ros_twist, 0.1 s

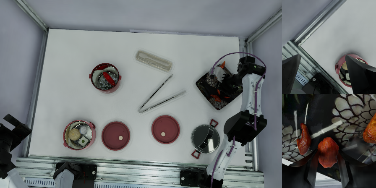R 445 -422 25, -5 28 -96, 89 -43 -18, 38. L 170 488 256, 44 46 -77, 72 -69 0, 89. Camera 197 -1 1009, 21 1 -98, 6 -100 0

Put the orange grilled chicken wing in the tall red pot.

right_twist: {linear: {x: 0.003, y: 0.000, z: 0.096}, angular: {x: -0.04, y: -0.18, z: -0.01}}
right_gripper: {position: 0.000}
left_twist: {linear: {x: 0.000, y: 0.000, z: 0.000}, angular: {x: 0.00, y: 0.00, z: 0.00}}
left_gripper: {position: 0.090}
